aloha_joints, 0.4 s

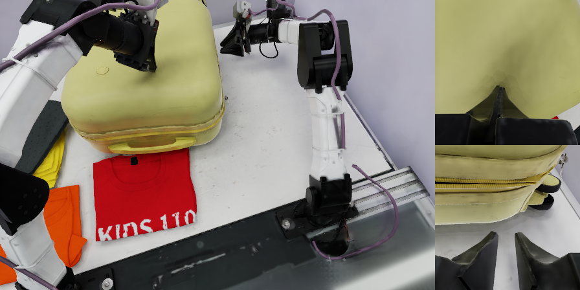R joints -10 141 107 -10 -72 -52, 576 -247 76, 38 90 -20, 92 -35 17, 19. L joints -38 114 124 -58 8 3, 378 -12 254, 43 -50 -75, -71 -70 6, 0. Camera -117 -8 719, 47 -15 -87, -31 -95 -1
[-0.662, 1.990, 2.156, -1.019, 0.136, 0.060, 0.00, -0.173, 2.464, 1.871, -0.170, -1.264, -0.914, 0.20]

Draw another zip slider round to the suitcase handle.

[-0.663, 1.926, 2.037, -0.854, 0.081, 0.064, 0.00, -0.218, 2.165, 1.554, -0.397, -1.316, -1.142, 0.20]
